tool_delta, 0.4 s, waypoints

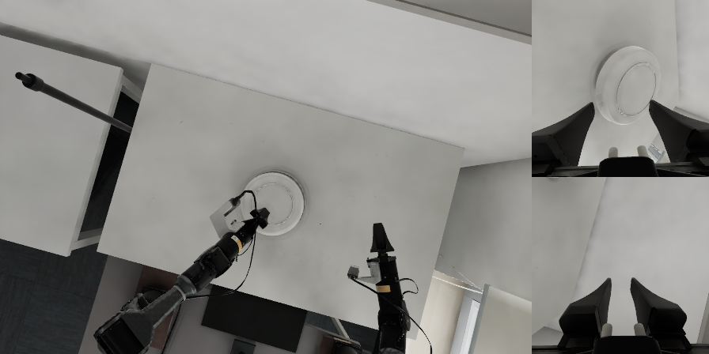R 281 1030 -84, -12 14 98, -24 -96 11, 28. L -31 1168 -73, 41 83 37, 64 -55 54, 87. Camera 1264, 0 100 4, 100 0 0

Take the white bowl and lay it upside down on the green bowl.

R500500500500500500501 L500512463499500500501
